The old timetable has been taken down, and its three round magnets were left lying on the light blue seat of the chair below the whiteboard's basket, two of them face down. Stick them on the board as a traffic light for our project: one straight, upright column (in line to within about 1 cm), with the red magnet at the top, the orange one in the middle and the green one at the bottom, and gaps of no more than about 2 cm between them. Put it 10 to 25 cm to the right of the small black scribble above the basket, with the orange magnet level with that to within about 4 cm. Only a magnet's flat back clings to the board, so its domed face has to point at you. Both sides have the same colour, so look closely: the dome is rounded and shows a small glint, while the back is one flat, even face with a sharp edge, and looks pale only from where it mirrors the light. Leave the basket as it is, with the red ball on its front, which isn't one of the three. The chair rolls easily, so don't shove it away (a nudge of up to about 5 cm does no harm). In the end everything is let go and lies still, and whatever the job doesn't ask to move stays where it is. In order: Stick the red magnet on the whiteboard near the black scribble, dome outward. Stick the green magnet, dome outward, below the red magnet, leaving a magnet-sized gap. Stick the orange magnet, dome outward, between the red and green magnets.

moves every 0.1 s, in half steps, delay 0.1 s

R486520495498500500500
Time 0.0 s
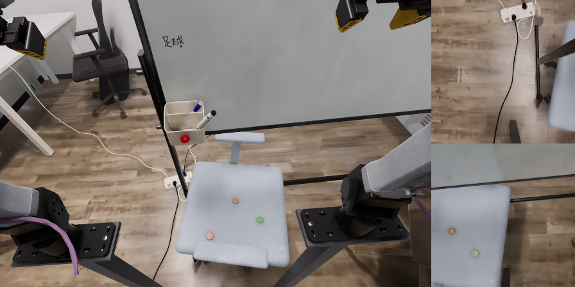C548 R567543371498588547600501504093 L391551357496588547600502505093

R473540490496502500500
R449578479492504501500
R436592472494508500500
R428602467496512500500
R428606473498516500500
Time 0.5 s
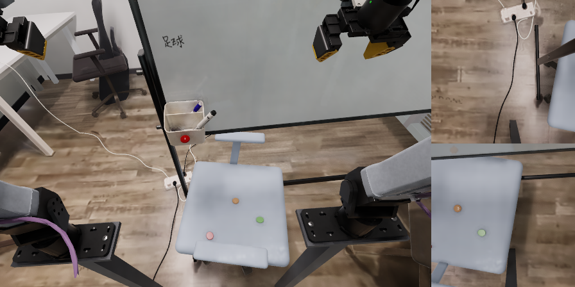C548 R557559366495593537600502508093 L391551357496588547600502505093

R429612479500520500500
R429614481500522500500
R427614483502524502494
R425612485502524502494
R423616487502524504493
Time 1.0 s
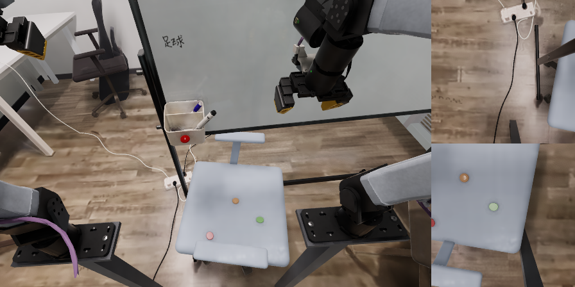C548 R540586357498596527600500507089 L391551357496588547600502505093

R421622487500524504500
R419628485498524504495
R417628484498524504500
R413626484500524504495
R413628484500522506500
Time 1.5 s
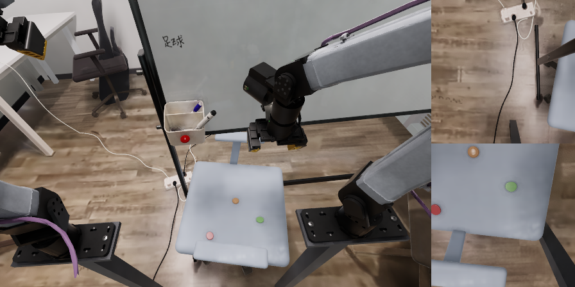C548 R524614349501598518600498503081 L391551357496588547600502505093

R411628482499522508495
R411630480497522508500
R409632478495520508494
R403630477495520510500
R393626483495518514495
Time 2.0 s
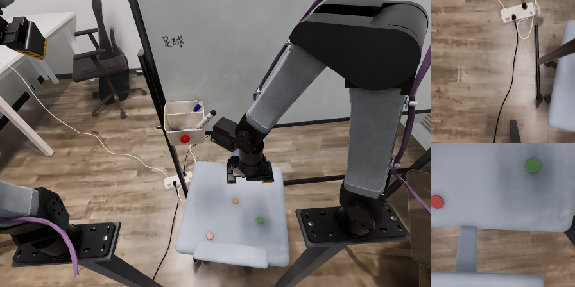C548 R510643342506599511600495497073 L391551357496588547600502505093

R387626482493518516500
R393630481491516513500
R401636477487516509500
R411638478486514505500
R417640478484514503500
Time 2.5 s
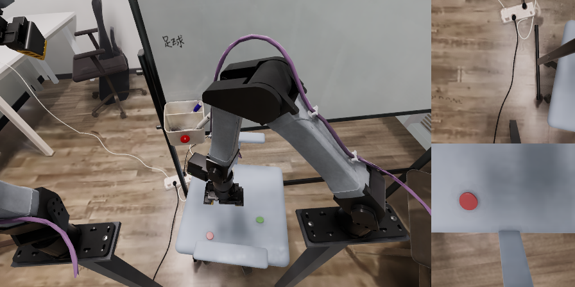C548 R490671339501600506600499491070 L391551357496588547600502505093

R429644479484514501500
R439646476484512497500
R460642471486512495500
R478634464489510491500
R505616458491510487500
